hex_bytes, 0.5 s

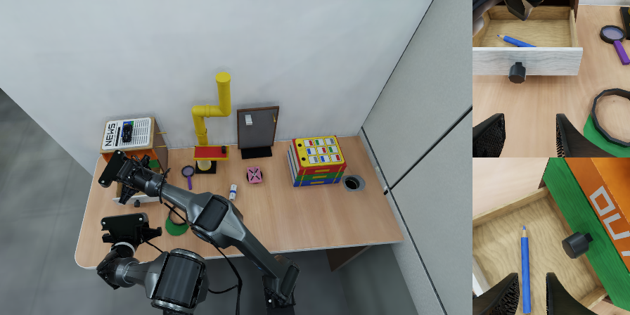R -354 791 435, -32 86 38, 40 -24 88, 23. L -323 814 301, -9 64 77, 99 0 12, 41. Camera 916, -2 83 55, 100 2 0

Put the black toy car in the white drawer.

7C68277EE7F57F4817C49800800800800800800947
